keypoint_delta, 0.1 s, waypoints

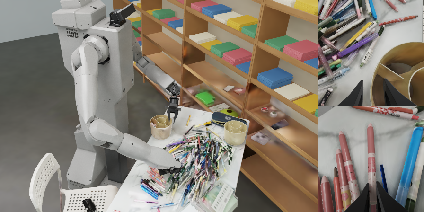R 14 1327 1304, -33 71 62, 89 2 45, 9. L 81 1231 1618, -13 70 -70, -99 -5 13, 25. Camera 1341, 0 56 83, 100 0 0

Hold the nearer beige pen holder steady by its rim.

R500500500508500504492500496 L500501501507499497496498499
